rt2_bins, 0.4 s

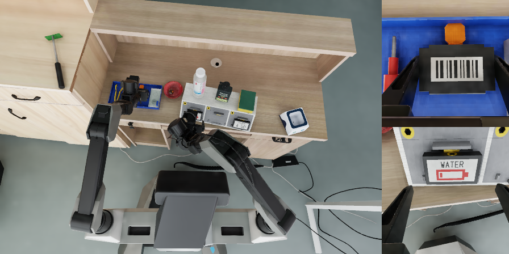R 417 -31 77, 79 -16 -60, -20 -98 0, 89. L 595 238 17, 70 -8 -71, -10 -99 1, 76. Camera 54 -10 1018, 33 -1 -94, 0 -100 1

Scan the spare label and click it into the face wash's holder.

0 127 127 134 127 122 139 37 118 123 155 120 136 133 171
